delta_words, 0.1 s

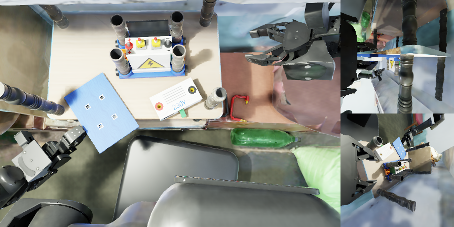R 213 536 264, -79 58 20, 25 0 97, 60. L -296 722 53, 74 1 68, 0 -100 1, 33. Camera 730, 0 99 16, 100 0 0

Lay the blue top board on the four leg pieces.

R right 0 open 1 L right 7 away 4 tipaway 0 open 1
